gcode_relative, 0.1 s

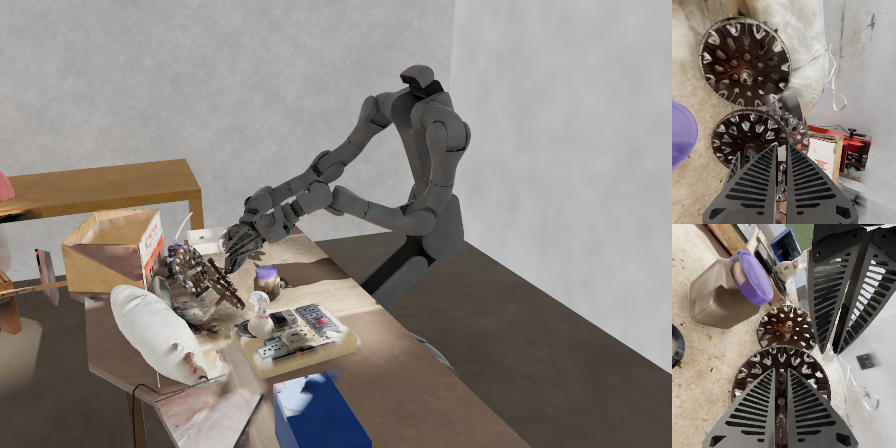R 508 8 80, 50 78 -36, 54 5 84, 13. L 509 43 150, 82 -21 -54, 54 -4 84, 11. Base. Camera 823 1754 868, -34 -88 -34, -93 36 0

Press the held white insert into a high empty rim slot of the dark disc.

T1 G91 G1 X0.0 Y0.0 Z0.0 A0.0 B0.0 C0.0 S0.0
T2 G91 G1 X2.3 Y1.5 Z-1.4 A-0.1 B0.0 C0.3 S8.2
